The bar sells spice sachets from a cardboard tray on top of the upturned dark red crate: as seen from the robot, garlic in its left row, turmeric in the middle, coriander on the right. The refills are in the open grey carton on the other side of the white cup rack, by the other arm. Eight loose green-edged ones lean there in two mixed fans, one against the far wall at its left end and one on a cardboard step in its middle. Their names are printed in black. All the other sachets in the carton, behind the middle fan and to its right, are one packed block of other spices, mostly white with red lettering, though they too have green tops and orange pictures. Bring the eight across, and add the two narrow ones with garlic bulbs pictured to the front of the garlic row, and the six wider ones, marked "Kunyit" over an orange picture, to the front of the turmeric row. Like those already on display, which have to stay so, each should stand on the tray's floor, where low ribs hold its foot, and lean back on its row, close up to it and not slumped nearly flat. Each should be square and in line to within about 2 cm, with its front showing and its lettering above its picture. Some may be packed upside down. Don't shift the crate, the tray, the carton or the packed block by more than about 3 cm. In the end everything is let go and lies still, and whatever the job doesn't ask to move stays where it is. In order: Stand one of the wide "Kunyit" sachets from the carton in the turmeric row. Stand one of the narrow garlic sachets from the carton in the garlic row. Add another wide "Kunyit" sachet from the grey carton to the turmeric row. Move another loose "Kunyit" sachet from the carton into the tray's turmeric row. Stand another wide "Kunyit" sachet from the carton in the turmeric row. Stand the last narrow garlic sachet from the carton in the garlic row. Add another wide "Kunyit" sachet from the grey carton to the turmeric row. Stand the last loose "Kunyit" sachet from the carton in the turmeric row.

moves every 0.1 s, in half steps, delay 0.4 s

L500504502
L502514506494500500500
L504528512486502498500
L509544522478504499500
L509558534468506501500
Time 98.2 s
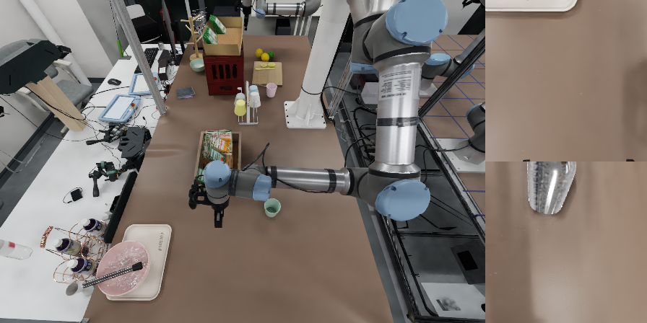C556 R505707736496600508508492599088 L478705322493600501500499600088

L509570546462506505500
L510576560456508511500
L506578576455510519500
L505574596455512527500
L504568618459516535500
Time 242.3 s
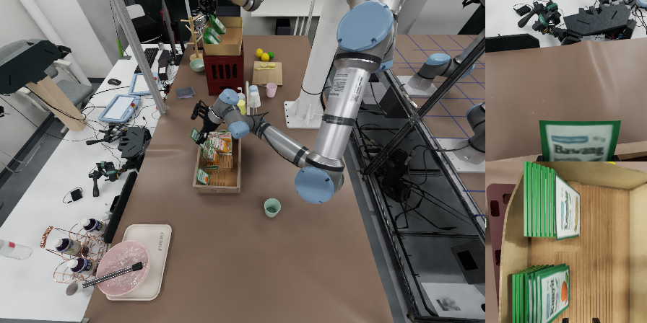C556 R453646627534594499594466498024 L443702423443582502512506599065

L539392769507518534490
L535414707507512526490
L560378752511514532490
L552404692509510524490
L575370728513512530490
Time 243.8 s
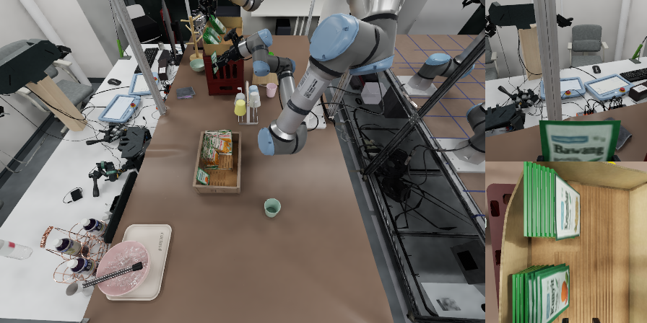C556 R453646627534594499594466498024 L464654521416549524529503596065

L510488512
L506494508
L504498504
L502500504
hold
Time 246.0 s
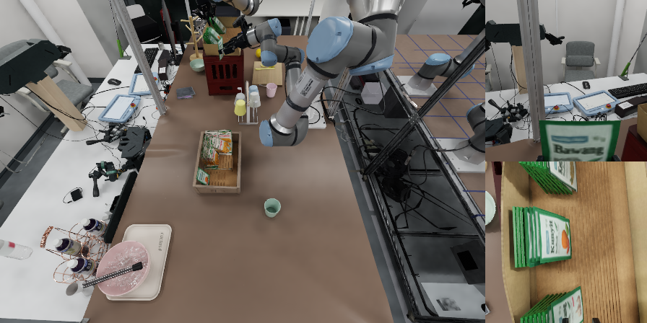C556 R453644596524597507597476489024 L470645529414544526529500596065

R562448260495518528500
R569444266491520526500
R571442284489520524500
R570446312489518520500
R561452346489516516500
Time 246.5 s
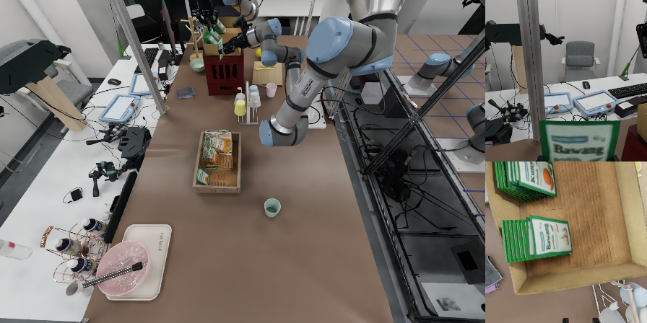C556 R458639563513599508598489481024 L470645529414544526529500596065

R548462386490512512500
R532474427492506508500
R519482457496504504500
R509490478
R504494488
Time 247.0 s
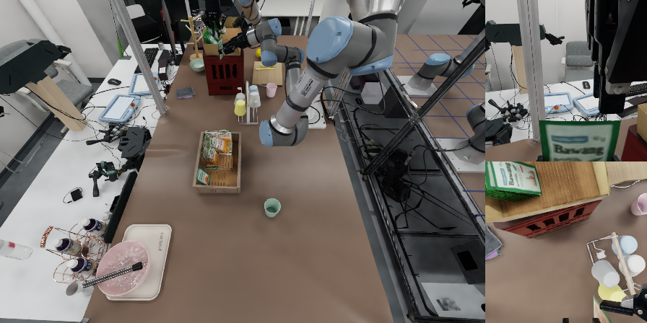C556 R467632536503600503596498473024 L470645529414544526529500596065

R502496494
R500496496
R500496498
hold
hold
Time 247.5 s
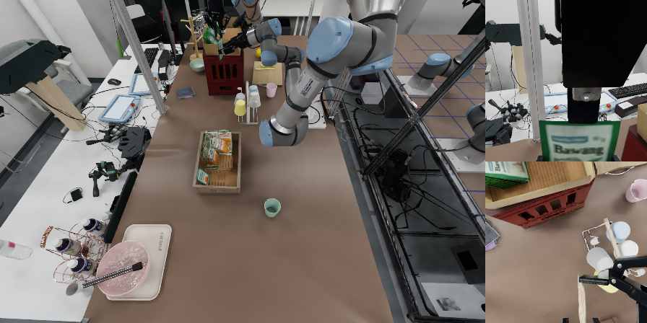C556 R470630529500600500596500471024 L470645529414544526529500596065

R500508498
R500520498
R500528498
R500534500
R500536500
R500532500
R500524500
R500516500
R500510500500500500475
R498506500500500500475
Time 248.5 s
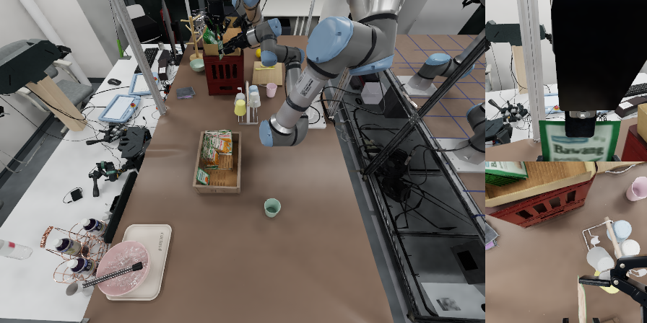C556 R470633529500600500596500471024 L470645529414544526529500596065

R498504500500500500475
hold
R500500500500500500487
R496498502
R496498502 L502500502500500500524
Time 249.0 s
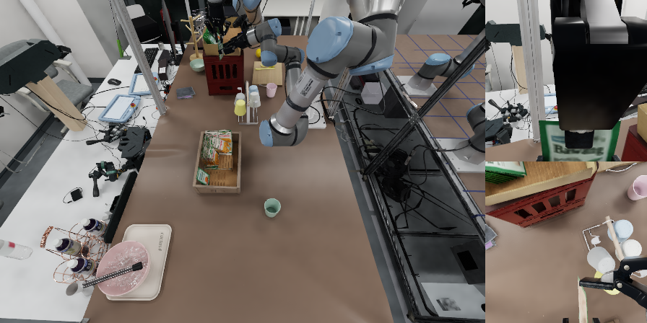C556 R470636529500600500596500471013 L470645529414544526529500596065

R496498504 L502500502500500500524
R496498504 L502500502500500500524
R498498504 L502500502500500500524
R496486504 L504492500500502500519
R494474504 L506486500
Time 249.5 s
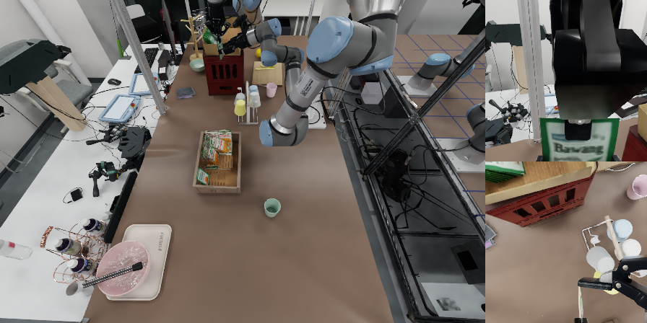C556 R471636529501600500596499471002 L469645529414544526529500596065

R490462504 L508478498
R488452502 L510474498
R488448502 L512470498
R490458502 L508476498
R494470502 L506482498
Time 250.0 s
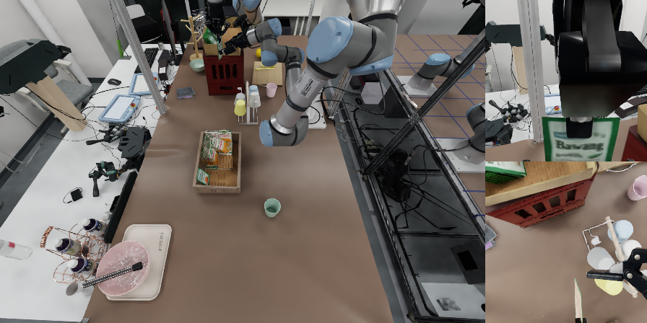C556 R470635529500600501596500471001 L470644529414544526529500596089

R496480500 L504490500
R498488500 L502494500
R498490500
R498492500
R498492500
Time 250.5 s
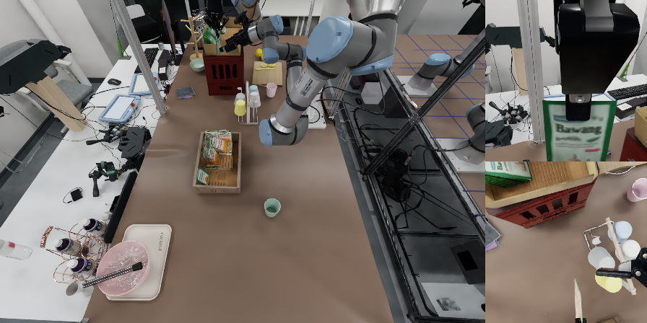C556 R469630530500600501596500471001 L471641528414544527530500596089

R498494500
R498494500
R500494500
R500494500
R500496500
R500496500
R500496500
R500496500
R500496500
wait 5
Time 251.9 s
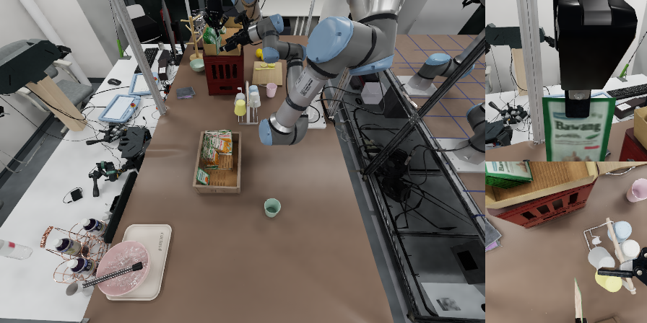C556 R469629530500600501596500471001 L471640529414544527530500595089

R496502506
R491508526502496496499
R482516559504492492499
R471526597508486486499
R462534633509482480499
R459536665509480474499
R458536689507478470499
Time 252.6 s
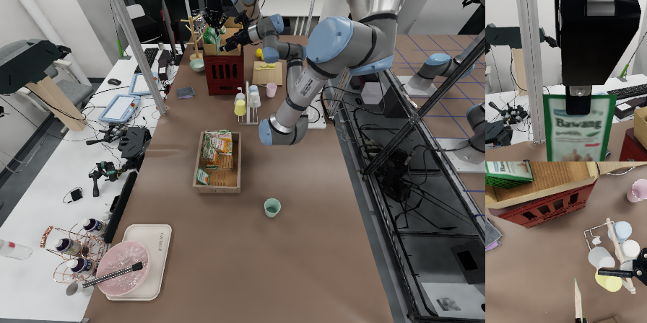C556 R468628530501600500596500471001 L471640529414544527530500595089

R461534705503478468499
R465530715499478466499
R473524715493478466499
R481518705489480466499
R486514689485482470499
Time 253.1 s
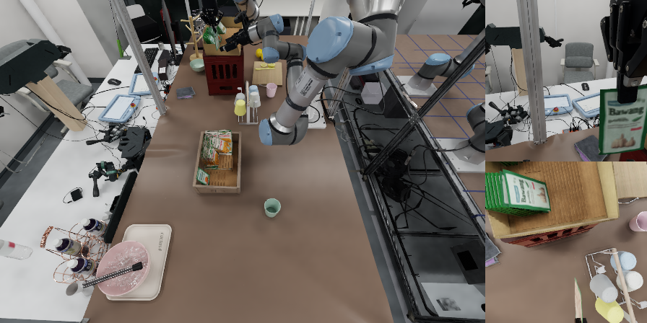C556 R463632550511599505598490480001 L471640529414544527530500595089

R491510666483486475499
R496506636483490481499
R499504600488494486499
R500504566492496490499
R499504538496498494499
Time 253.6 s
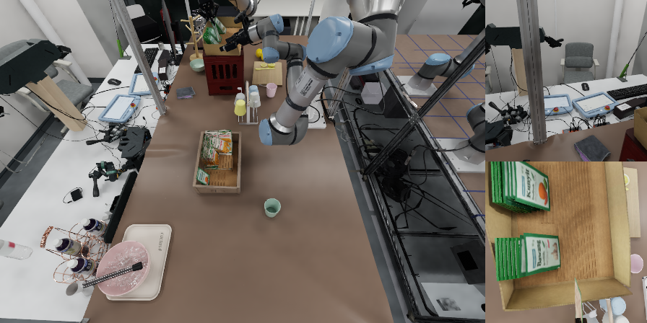C556 R459636581527596504596473492001 L471640529414544527530500595089

R501504522
R500504512
R500504508
R500504506
R500504504
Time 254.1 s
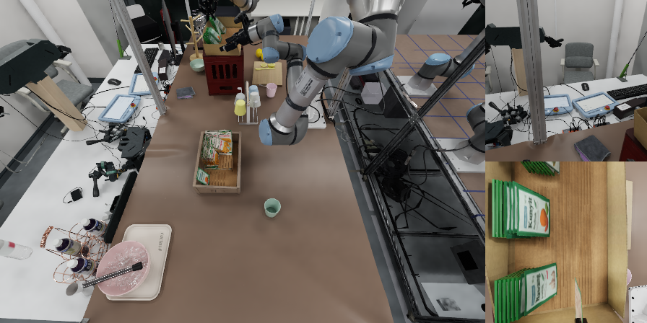C556 R458636595534594499594466498001 L471640529414544527530500595089

R500504504
hold
hold
hold
hold
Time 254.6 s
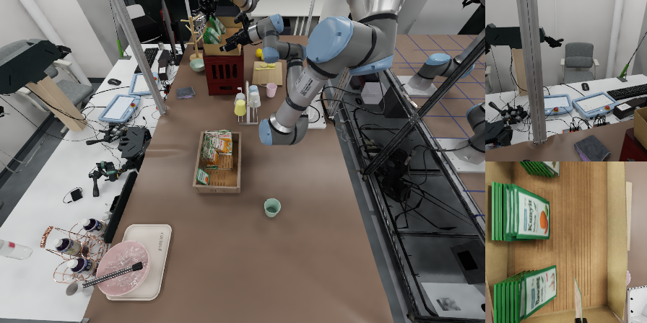C556 R459636596534594499594466498001 L471640529414544527530500595089

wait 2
L494514492
L477548471498498494500
L454598433494496490500
L424656380489494482500
L400712315487492474500
L417678339489492478500
L409704281489490472500
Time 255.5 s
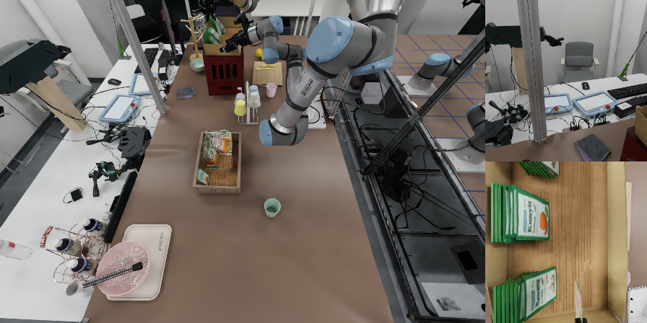C556 R459636596535594499594465497001 L471642527414544526530500596089

L435650330491492480500
L430680264491488472500
L450634314493490478500
L450666235493486472500
L465624291495488478500
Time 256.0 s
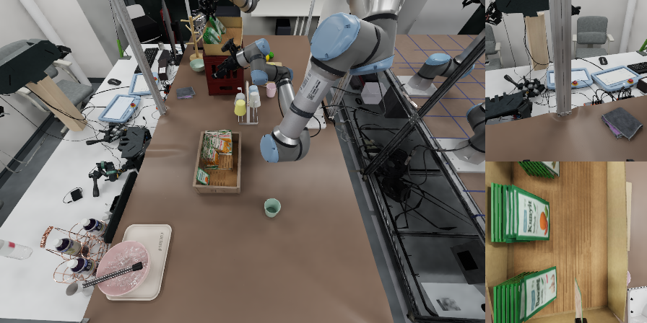C556 R459636596535594499594465497001 L458669505419555520526503596089

L473648215495484472500
L483610276497486478500
L499626210497482472500
L505592276499486478500
L525602221499482472500
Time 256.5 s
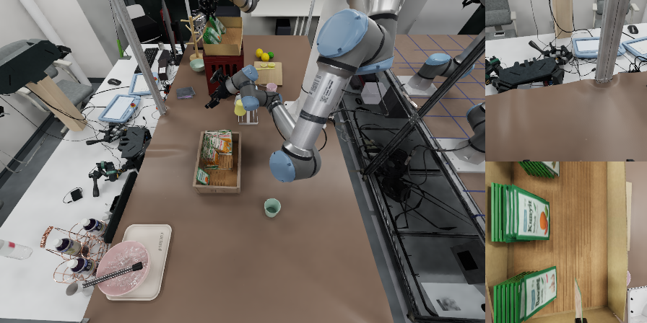C556 R459636596534594499594465497001 L450695469427567513520504598089

L525574287499486480500
L546578246501482476500
L538556311501486482500
L555556288503484480500
L562550296503484480500
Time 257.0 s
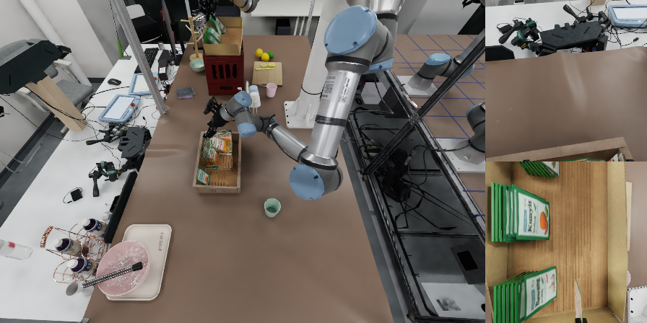C556 R459636596534594499594465497001 L449710434434575507513503599089

L558540326503486484500
L544528375502490488500
L528516423502494494500
L515506460
L507502480
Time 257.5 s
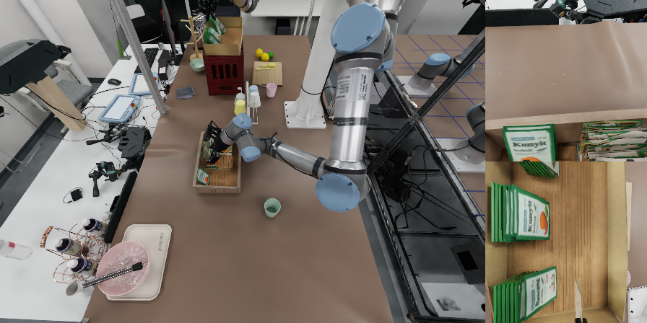C556 R459636596534594499594465497001 L457720398443582502504501600089

L502500492
hold
hold
hold
hold
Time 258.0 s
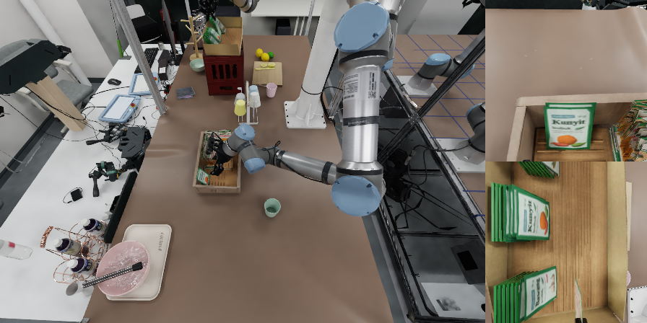C556 R459636596534594499594466497001 L461722389446584501502500600089

R500508500 L492508498
R502516500 L486518498
R502524500 L478526499
R504530500 L474532499
R504532500 L472536499
R504530500 L472536499
R504532500 L472536499
R504532500 L472538499
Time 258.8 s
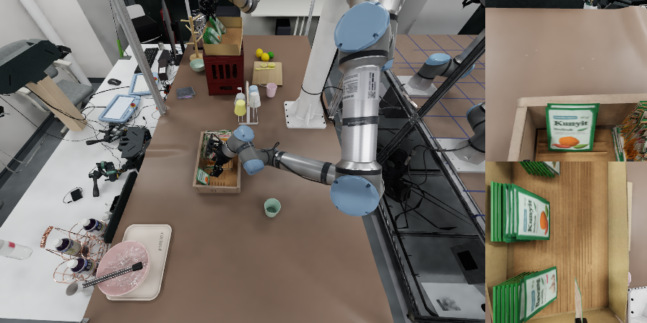C556 R459638596535594500594465498001 L459724388446584501502500600089

R504534500 L472538501500500502500
R504534502 L472538501
R504532502 L472538501
R504530502 L474536501
R504524500 L478528501
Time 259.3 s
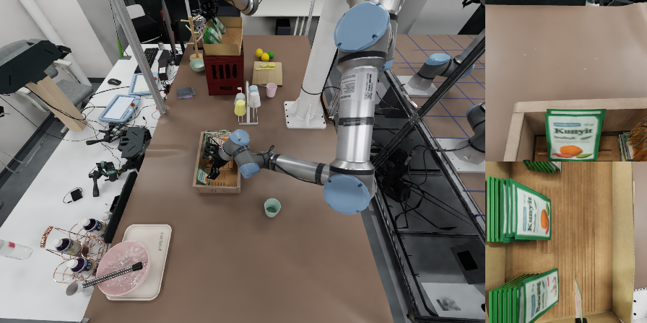C556 R459643596535594500594465498001 L455730388446584501502500600089

R502524500 L482526501
R500526500 L484524501
R498526500 L484524503
R496528500 L486522502
R496526500 L486522502
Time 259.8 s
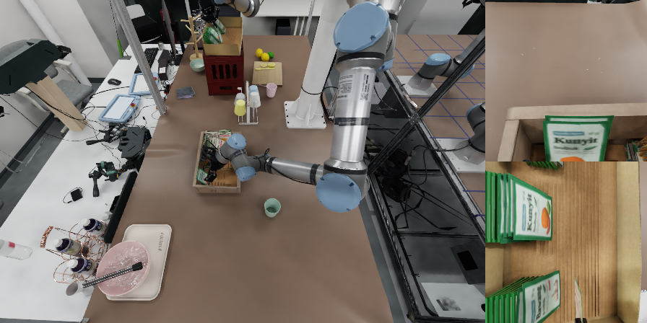C556 R460647597535594500594465498001 L451735387445584501502500600089

R496524500 L488520502
R498522500 L488518502
R498520500 L490516502
R498520500 L490514502
R498518500 L492514502
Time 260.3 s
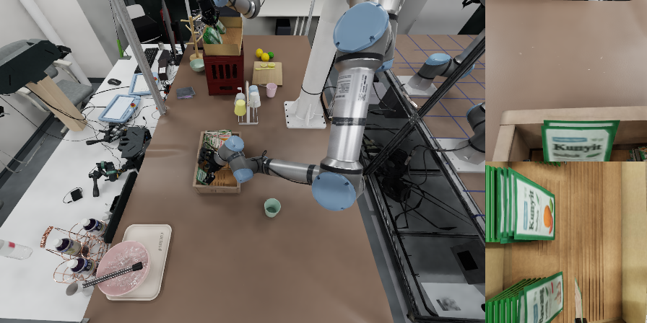C556 R460651597534594500594466498001 L449738387445584501502500600089

R498516500 L492512502
R498514500 L494512504
R498514500 L494510504
R498512500 L494510504
R498512500 L494508502
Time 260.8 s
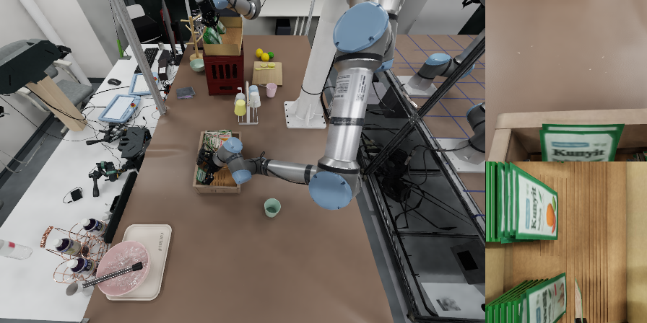C556 R459653596534594500594466498001 L447741387445584501502500600089

R498510500 L496508502
R498510500 L496508502
R498510500 L496508502
R498510502 L496508502
R498510502 L496508502
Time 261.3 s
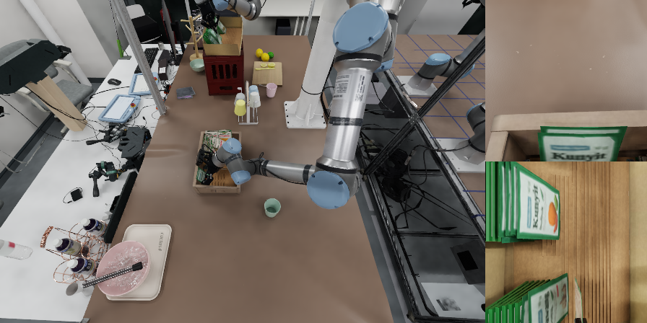C556 R459655596534594500594466498001 L446742387445584501502500600089

R500510502 L496508502
R500510500 L496508502
R500510500 L496506504
R500508500 L496506504
R500506500 L498504504
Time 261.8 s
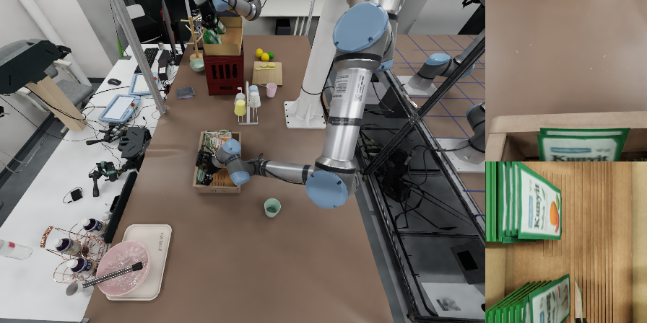C556 R459656596534594500594466498001 L446743387445584501502500600089

R500504500 L498502502
hold
hold
hold
hold
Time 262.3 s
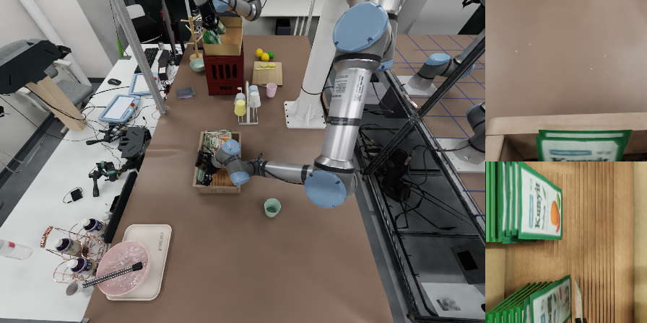C556 R459657597534594500594466498001 L445744387445584501502500600089

hold
R500500500500498500524 L500500502500502502461
R500500500500498500524 L500502502500502502461
R500500500500498500524 L500502502500502502461
R498500500500500500524
R498500500500500500512 L502502500500500500473
L502502500500500500474
R496488500 L508494500498500500475
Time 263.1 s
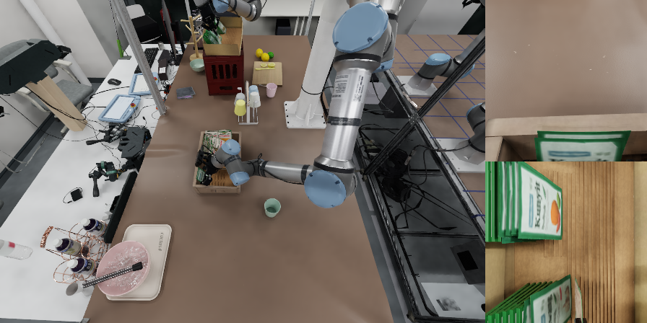C556 R459658596535594499594465498007 L445744388445583501502500600083

R492476500 L514486500498500500474
R488466500 L518478499
R484460501 L520476497
R488464502 L516470497
R490472502 L512464498
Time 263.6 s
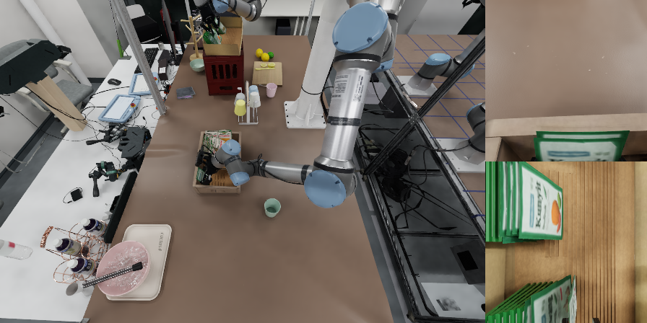C556 R459657596535594499594465498025 L445743388444583502502500600075

R494478502 L508456498
R496482502 L506452498
R496484500 L504450498
R498484500 L504450498
R498486500 L504450498
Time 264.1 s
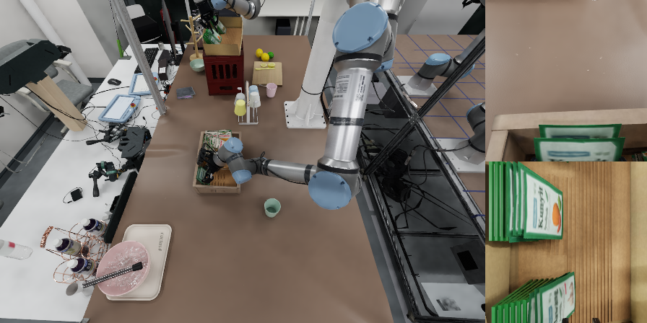C556 R457653596535594499594465498025 L447740388444583501503500600075

R498488502 L502460498
R498488502 L502458498
R498488502 L502458498
R498486502 L502454498
R498486500 L504452498
